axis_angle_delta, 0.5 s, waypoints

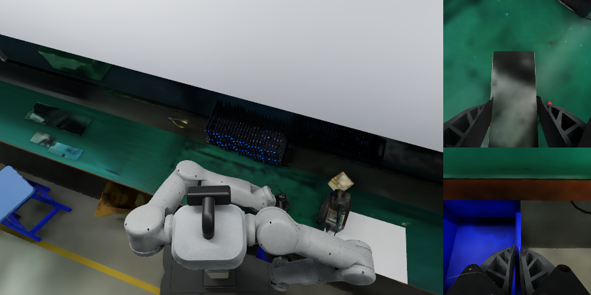R 8 -311 -66, 46 -17 -87, -34 -94 0, 3. L 197 -298 44, 13 -40 -91, -93 -36 2, 49. Camera -170 -49 1333, 48 1 -88, -1 -100 -2

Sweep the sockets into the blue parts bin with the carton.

right position: 0.3 0.0 0.0; rotation: 0.10 -0.86 -0.50 0.3; gripper: 0.0
left position: 3.4 -2.6 -0.3; rotation: 0.00 -0.03 -1.00 28.3; gripper: 3.2
